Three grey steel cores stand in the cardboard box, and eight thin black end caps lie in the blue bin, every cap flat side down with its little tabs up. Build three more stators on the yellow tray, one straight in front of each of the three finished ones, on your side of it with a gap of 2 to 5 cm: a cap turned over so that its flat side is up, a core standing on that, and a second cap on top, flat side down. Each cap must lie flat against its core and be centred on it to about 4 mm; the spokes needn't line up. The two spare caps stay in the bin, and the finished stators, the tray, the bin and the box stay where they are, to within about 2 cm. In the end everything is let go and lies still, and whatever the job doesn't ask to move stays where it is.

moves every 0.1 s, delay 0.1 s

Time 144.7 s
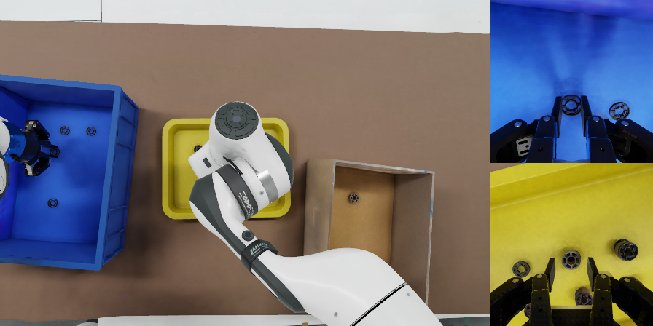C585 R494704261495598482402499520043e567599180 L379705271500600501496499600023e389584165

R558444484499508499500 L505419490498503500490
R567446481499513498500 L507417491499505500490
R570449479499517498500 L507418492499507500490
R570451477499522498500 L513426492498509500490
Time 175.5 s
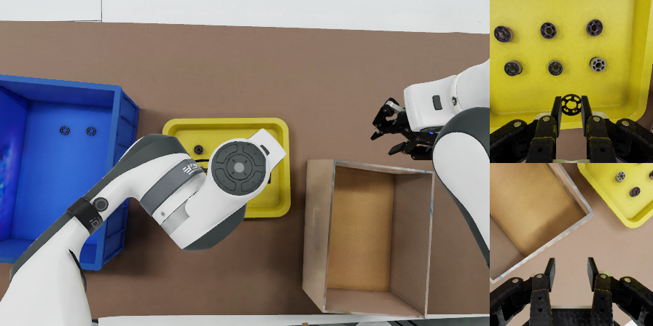C585 R571654273486598486424499565044e598580164 L502686256502600500600498493023e415592175

R500501501 L524515513500508502490
R499502502 L517511511500506503490
R499502502 L515511510500505503490
R499502502 L514511510500504503490
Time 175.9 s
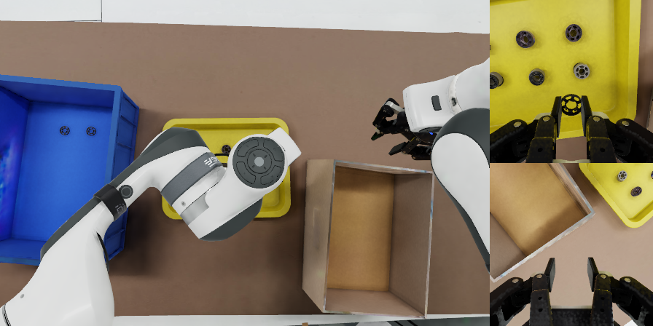C585 R571654273487598486424499565044e598580164 L507689258503600500599497489023e418597180

R500501502 L512511509500504503490
R500501502 L511512509500503503490
L508513509501503503490
L507514508501502503490
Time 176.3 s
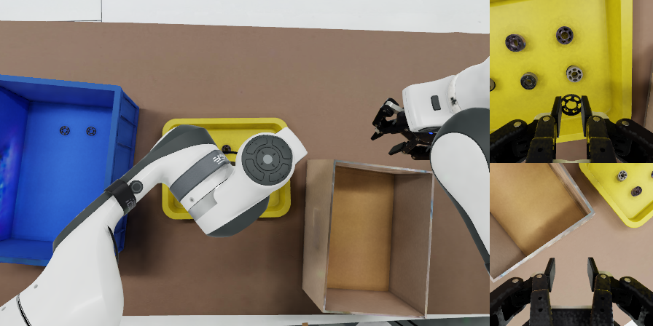C585 R571654273487598486424500565044e597580164 L510690258503600499599497487023e419599181

L505514508501502503490
L504515508501502503490
L504515509501501503490
L504516509502501503490
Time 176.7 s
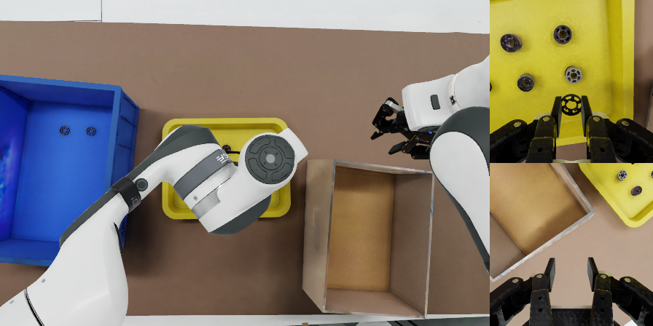C585 R571655273487598486424500565044e597581164 L510693258502600498599498487023e420600182

L505513509502501502490
L505511510
L505509510
L504507509502501502490
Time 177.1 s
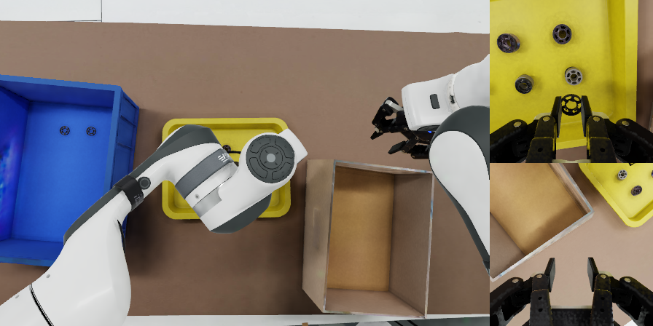C585 R571655274487598486424500565044e597581164 L510694258502600498599498486023e420600183

L504507509502501502490
L504507509502501502490
L504507509502501502490
L504507509502501502490
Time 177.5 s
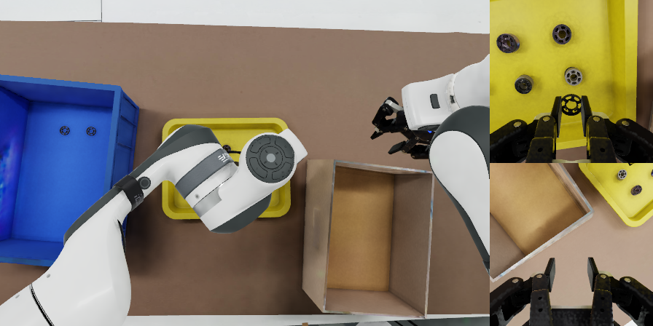C585 R571655274487598486424500565044e597581164 L510694258502600498599498486023e421601183

L504507508
L503505506
L502503504
hold
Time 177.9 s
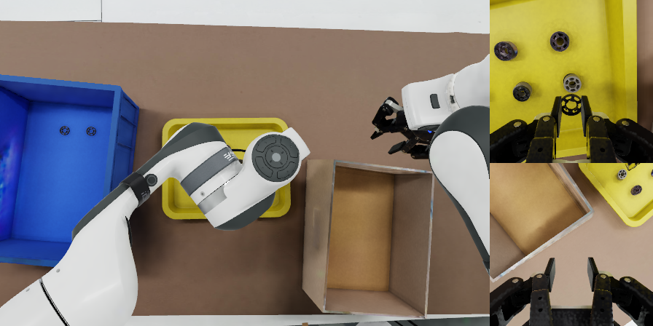C585 R571655274487598486424500565044e597581164 L512696260501600500599499485023e422602184

L498498501
L497497500
L497497499
L497497498
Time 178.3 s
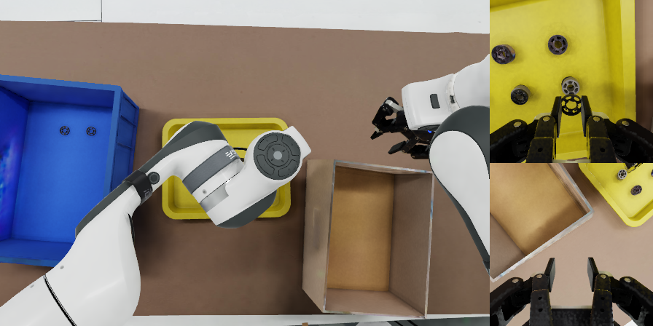C585 R571655274487598486424500565044e597581164 L512697261501600500599499485023e422603185

L497498498
L497498498
L497498498
L497498498
L497505497
L497511497
L497516497
L498520496
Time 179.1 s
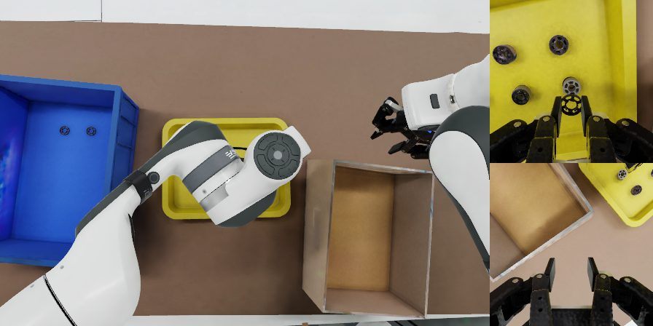C585 R571655274487598486424500565044e597581164 L512697261500600500599500485023e423603185

L499519496
L501517497
L501515498
L501514498
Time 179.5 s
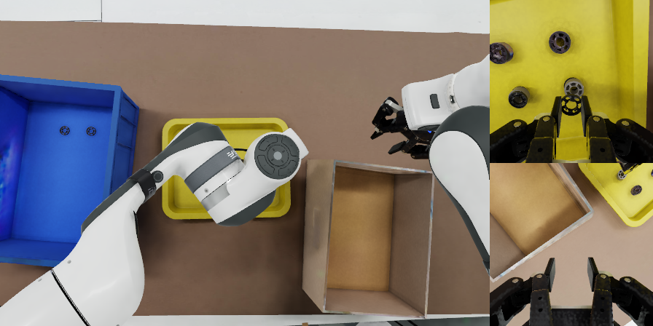C585 R571655274487598486424500565044e597581164 L511701260499600499599501485023e423604186

L501514498
L501514498
L501514498
L501514498
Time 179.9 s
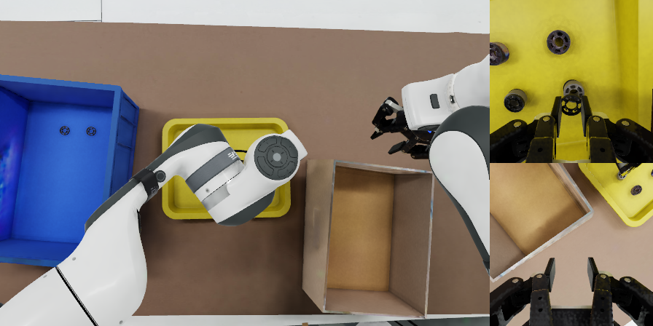C585 R571655274487598486424500565044e597581164 L511704260499600499599501485023e423605186

L501512498
L501509499
L501507500
L502507501
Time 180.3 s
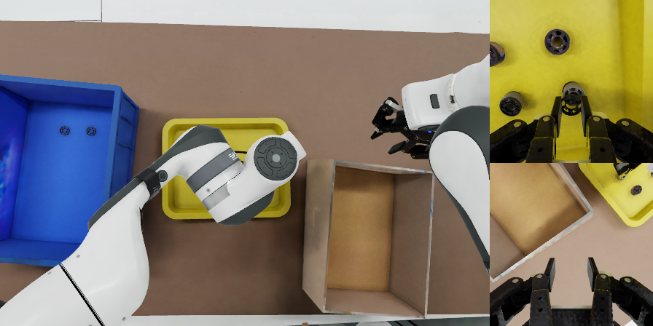C585 R571655274487598486424500565044e597581164 L511706259499600499599501485023e424605187

L502506500
L503506500
L503506500
L502505500
L502505500
L502505500
L502505500
L502505500
L501504499
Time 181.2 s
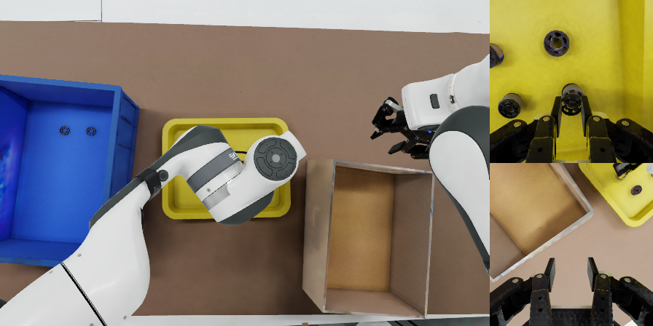C585 R571655274487598486424500565044e597581164 L512707260500600499599500485023e424605187

L500503499
hold
hold
hold
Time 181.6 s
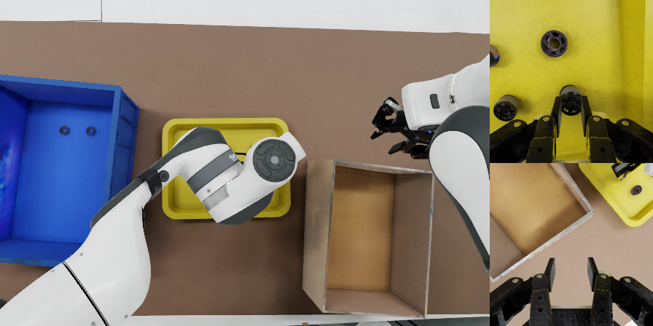C585 R571655274487598486424500565044e597581164 L512708260500600500599500485023e424606187

hold
L499500499500500500517
L499500499500500500517
L499499499500500500517
L499499500500500500509
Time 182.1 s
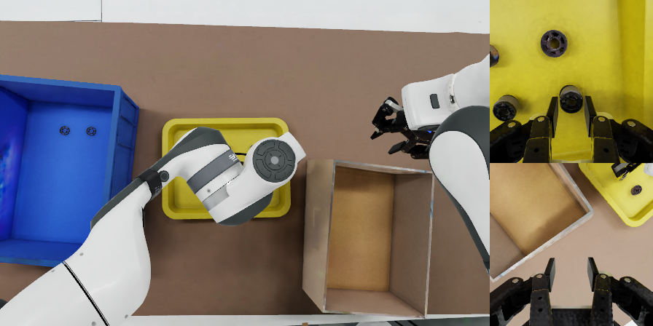C585 R571655274487598486424500565044e597581164 L512708260500600500599500485040e424605187

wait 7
L498489500
L497480500
L484465500500499500500
L470452498500497500500
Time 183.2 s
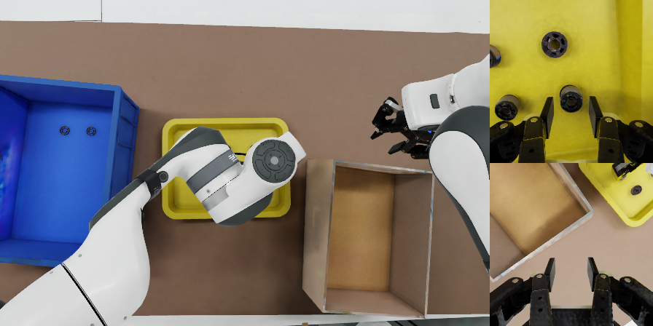C585 R571655274487598486424500565044e597581164 L512706260500600501599500486040e423604186

L455443495499494501500
L445439490497491500500
L440439485496486500500
L440441483496483499500
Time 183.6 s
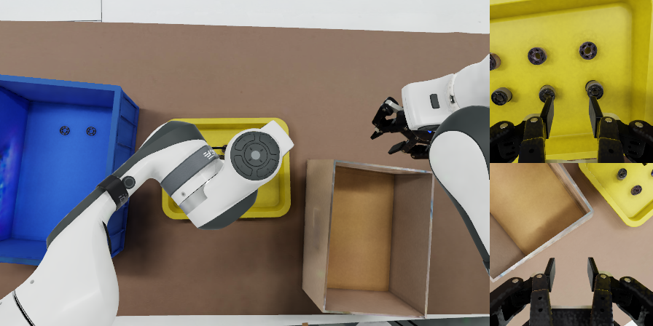C585 R571655274487598486424500565044e597581164 L501691263499600503600501493040e417597180

L441444482496481499500
L443446482496480499500
L446451483497483499500
L450455484497486499500
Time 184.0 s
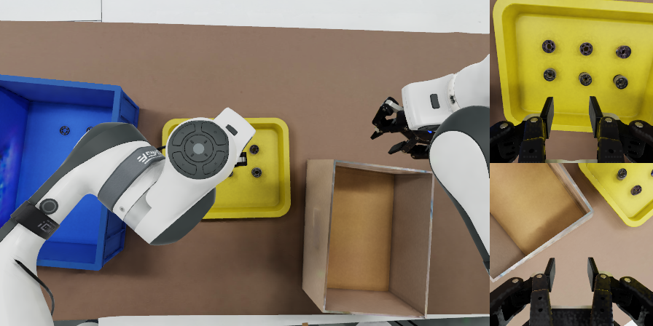C585 R571654274487598486424500565044e597581164 L481672262499600503599501514040e409587167

L455464485497490498500
L459471485496494498500
L460478485496497498500
L460482486496500497500
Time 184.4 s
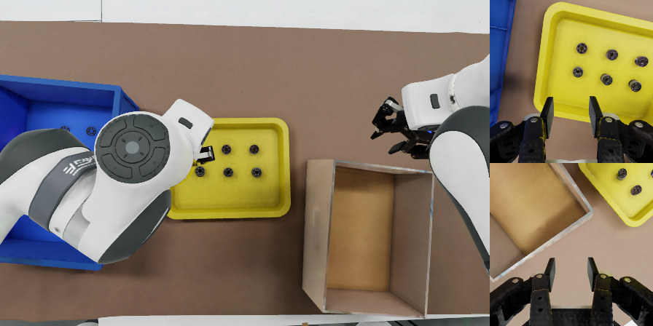C585 R571654274487598486424500565044e597581164 L468662261498600503597502523040e405583159

L460485486496502497500
L461487486496503497500
L474491486496503497500
L480492486497503497500
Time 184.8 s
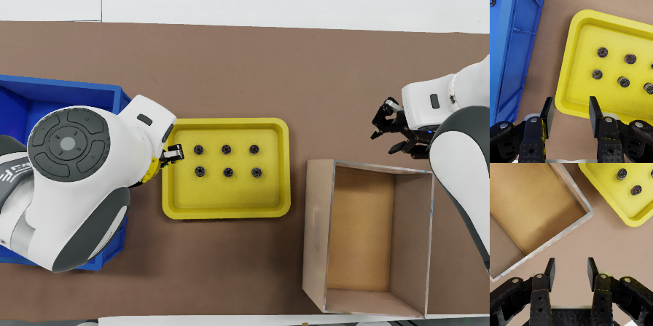C585 R571654274487598486424500565044e597581164 L454658261497600503597502525040e402580153

L484493486497503497500
L490495487497503497500
L491495488496503497500
L492495488496503496500
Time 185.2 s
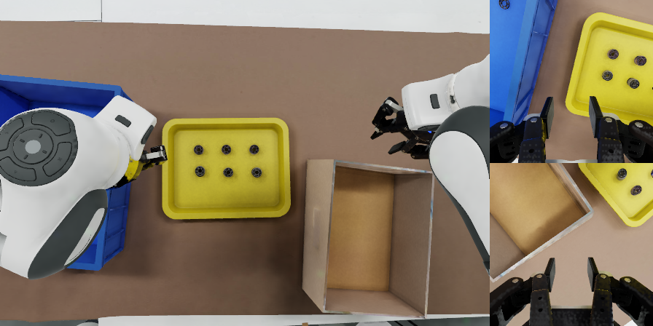C585 R571654274487598486424500565044e597581164 L449657260497600503597502525040e400579150

L493495489496503496500
L493495489497503496500
L494494489497503496500
L495494488497503497500
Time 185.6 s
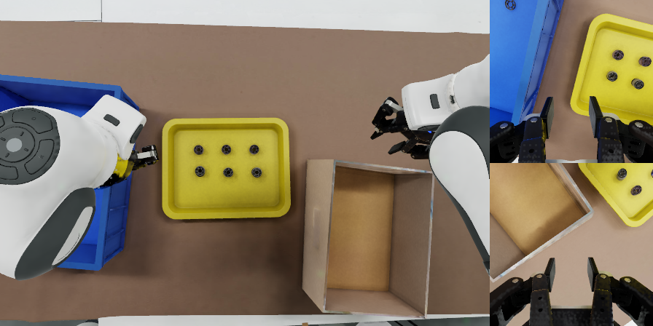C585 R571655273487598486424500565044e597581164 L446657260497600503597502525040e400579149

L496494489497503497500
L496495489497503497500
L495495489497503496500
L494495489497503496500
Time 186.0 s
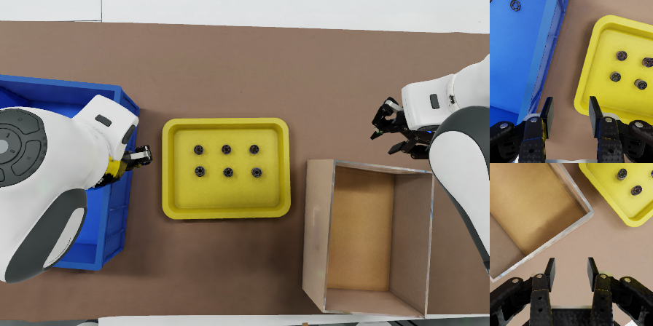C585 R571655273487598486424500565044e597581164 L443656260497600503597502526040e399579147

L497495489497503496500
L500496489497503496500
L503496489497504496500
L505497489496504496500
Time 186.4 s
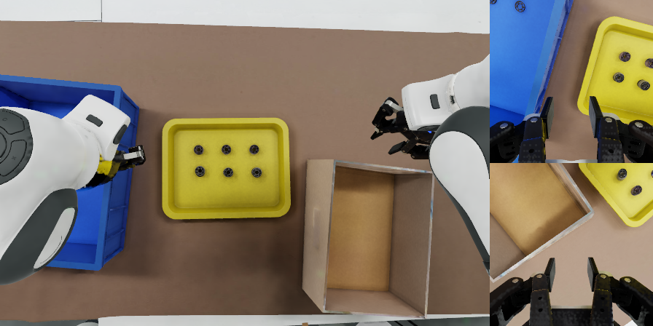C585 R571655273487598486424500565044e597581164 L441655260497600503597502526040e399579146

L505497490496504496500
L505497490497503497500
L505497491497503497500
L505497491497503497500
L505497491497503497500
L505497491497503497500
L505497491497503497500
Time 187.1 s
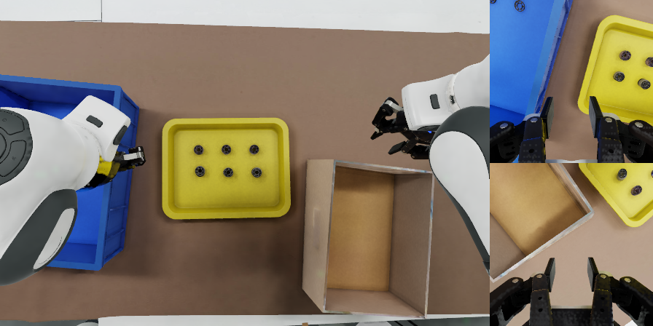C585 R571655273487598486424500565044e597581164 L441655259497600502597502525040e399579146

L504497492497503497500
L503497494498502498500
L501497497
L501498499
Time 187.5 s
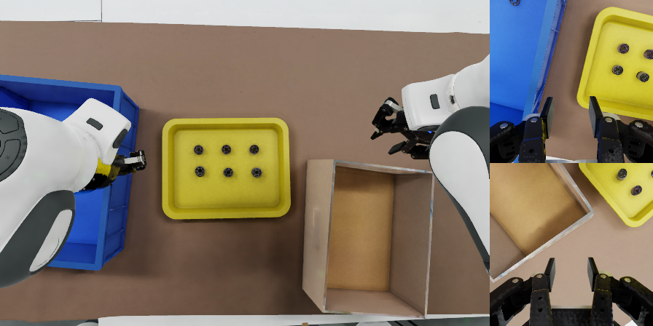C585 R571655273487598486424500565044e597581164 L442655257499600500597501523040e399579146

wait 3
L508503500500498499500
L515507501500497499500
L523511502500492499500
L529516504500488500500
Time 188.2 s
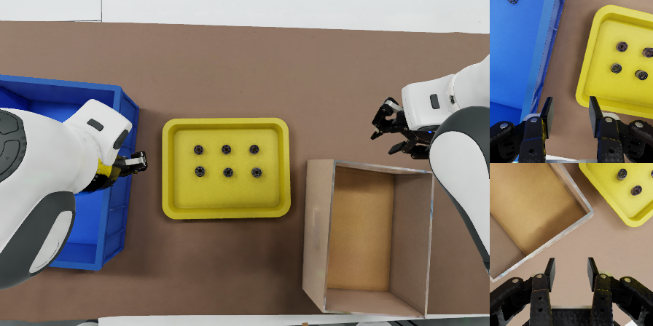C585 R571655273487598486424500565044e597581164 L443655257500600500597500523040e399579146

L532522506500482500500
L533527509501478500500
L531530511501474500500
L529531512501472500500
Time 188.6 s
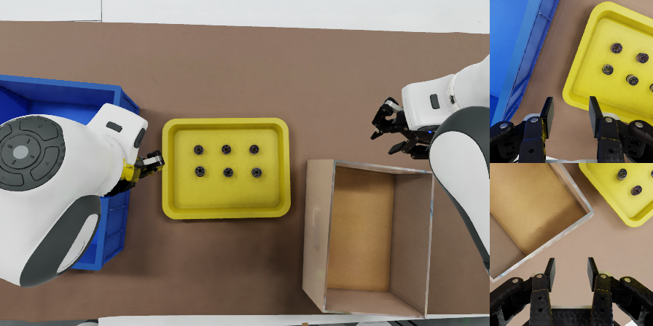C585 R571655273487598486424500565044e597581164 L452660256501600499591500542040e400579148

L526532511501472501500
L524533511501471501500
L522534510502471502500
L520535510502471502500
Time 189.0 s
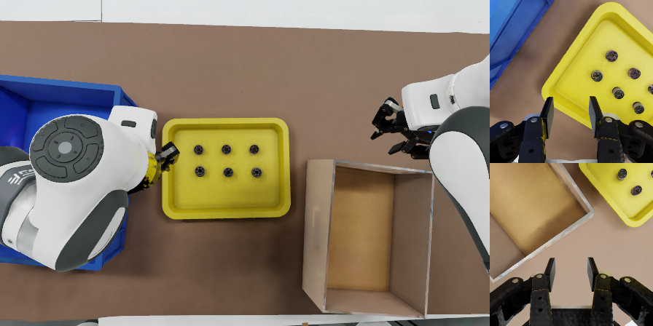C585 R571655273487598486424500565044e597581164 L458667257502600498577500563040e402580153

L519535510502472503500
L518535510502472503500
L519536510503472503500
L519536510503471503500
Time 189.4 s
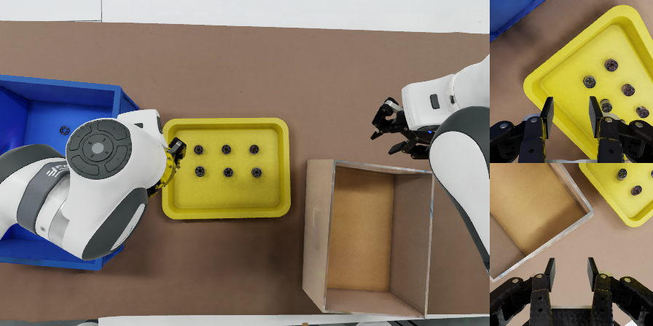C585 R571655273487598486424500565044e597581164 L463676257502600497553501585040e403582157

L519536509503471503500
L520536509502472503500
L519536509502473502500
L519537509502474502500
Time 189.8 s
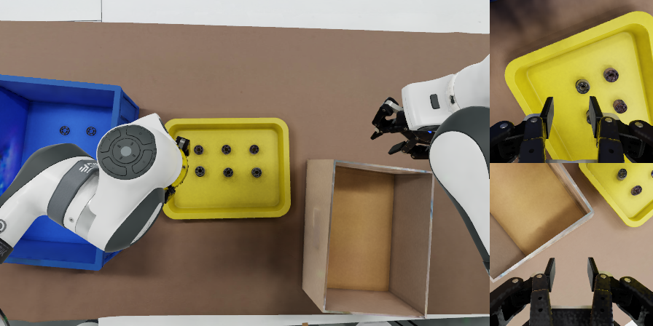C585 R571655273487598486424500565044e597581164 L467685258502600498527502596040e404583162

L518537509503478502500
L516536509503481503500
L513527508503488503500
L511523508503492502500
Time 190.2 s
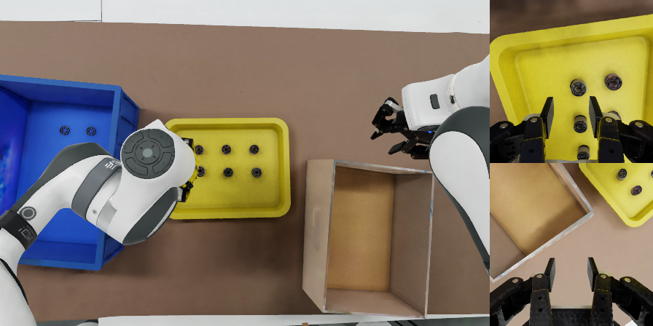C585 R571655273487598486424500565044e597581164 L471693258502600497507502600040e406585166

L510521509503494502500
L508519509503495502500
L508519509503497502500
L507519508503498502500
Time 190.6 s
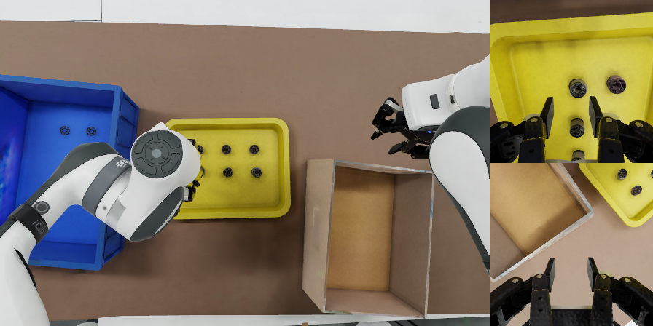C585 R571655273487598486424500565044e597581164 L472696258502600497502503600040e407587168

L507519508503499502500
L506519508503499503500
L505519507503499503500
L505519507503499502500
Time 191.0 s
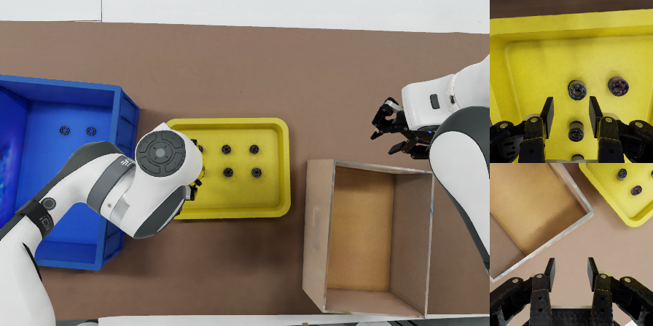C585 R571655273487598486424500565044e597581164 L473699259502600497502503600040e407587170

L505519507503499502500
L505516507504499502500
L504514507504499502500
L505511506504499502500
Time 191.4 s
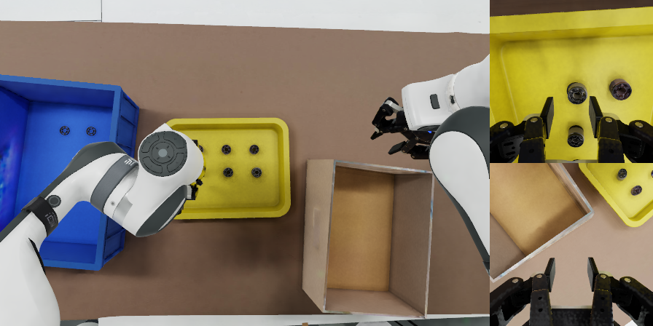C585 R571655273487598486424500565044e597581164 L473702259502600497502503600040e407588171

L504509506503499502500
L504509506503499502500
L504509506503499502500
L504509506503499502500
L504509506503499502500
L505509506503499502500
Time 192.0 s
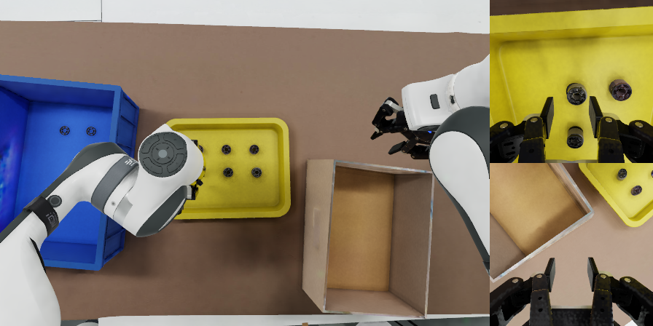C585 R571655273487598486424500565044e597581164 L473702259502600498502502600040e408588171

L505508505502500502500
L504506503
L503503504
L502502505
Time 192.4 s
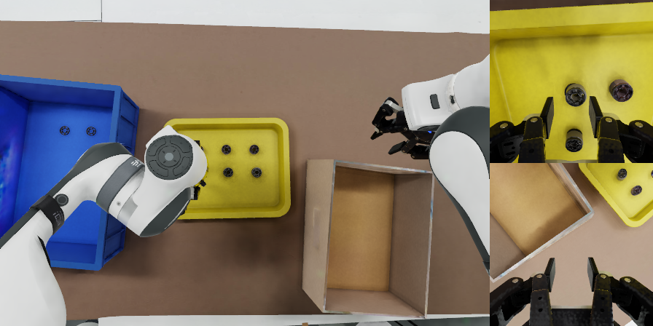C585 R571655273487598486424500565044e597581164 L473704259501600499502501600040e408589172

L502501505
L502501505
L502501505
L502501505
L503501504
L503501503
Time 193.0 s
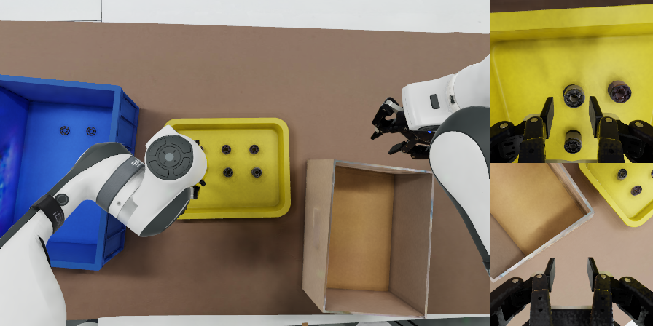C585 R571655273487598486424500565044e597581164 L473704260500600500502500600040e408589172

L503501503
L502500502
L502500502
L502500502
L502500502
L502500502
L501500502
L501500502
hold
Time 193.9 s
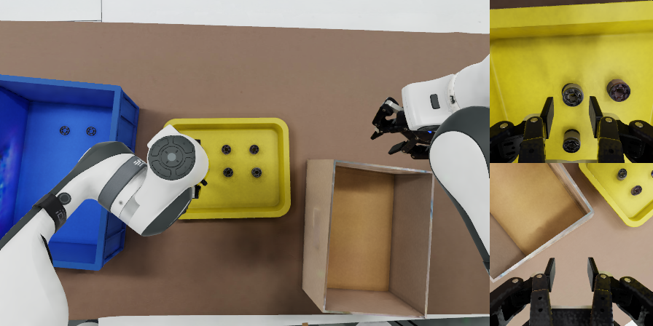C585 R571655273487598486424500565044e597581164 L474704260500600500502500600040e409589173

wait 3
L500504500
L500509500
L500512500
L500513499
L500513499
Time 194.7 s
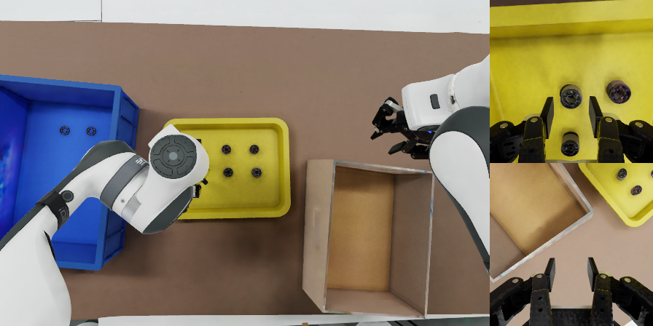C585 R571655273487598486424500565044e597581164 L474707261500600500502500600040e409590174

L499511498
L499510498
L498510498
L498510497
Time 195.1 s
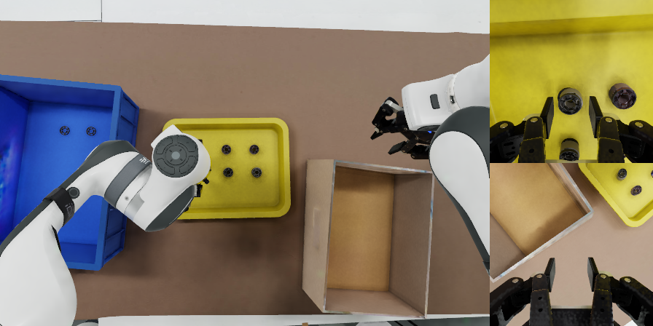C585 R571655273487598486424500565044e597581164 L474710261500600499502501600040e410591176

L497510497
L497508497
L497505496
L498503497
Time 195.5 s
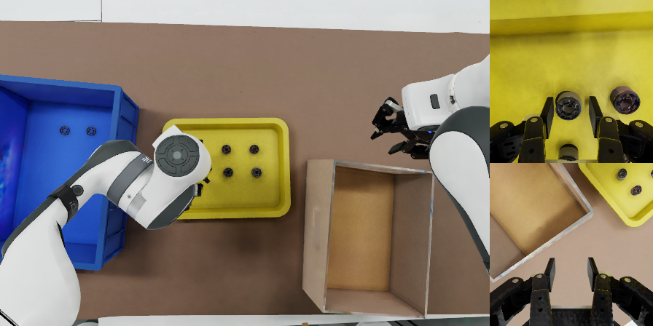C585 R571655273487598486424500565044e597581164 L474712261500600499502501600040e410592177

L498503497
L498502498
L498502498
L498502497
L498501497
L498501497
L498501497
L498501497
L498501498
L497501497
L497501497
L497500497
L498500498
L498500498
L498500498
L498500498
L498500498
L498500498
L498499498
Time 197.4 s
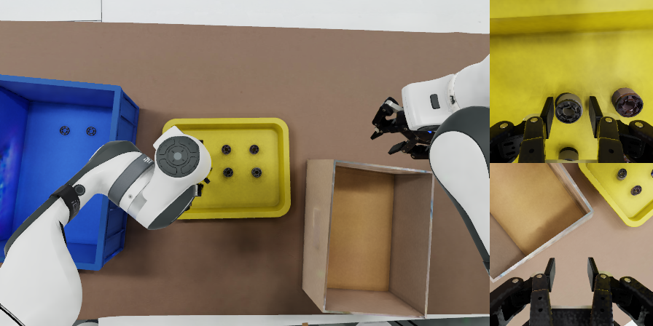C585 R571655273487598486424500565044e597581164 L474713261500600499502501600040e410592177

L498499498
L498498498
L498498499
L499497499
L499497499
L499497499
L499497499
L499497499
L498497499
L498496498
L498496498
L498496498
L498496498
L498497498
